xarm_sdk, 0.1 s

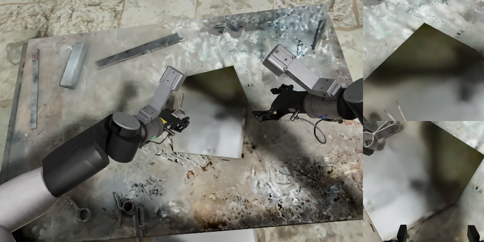R 418 -190 184, 42 41 -81, 70 -71 0, 70. L 447 34 86, 45 -41 -79, -67 -75 0, 37. Camera 134 -9 820, 37 5 -93, -7 -99 -8
right.set_servo_cartesian([418.0, -190.4, 184.0, 179.8, -36.3, 44.7])
right.set_gripper_position(850)
left.set_servo_cartesian([446.8, 33.9, 86.4, 179.6, -37.7, -41.6])
left.set_gripper_position(442)

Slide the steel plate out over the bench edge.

right.set_servo_cartesian([471.9, -142.2, 174.6, 179.1, -38.5, 39.6])
left.set_servo_cartesian([454.3, 96.3, 88.7, 180.1, -38.1, -38.3])
left.set_gripper_position(0)
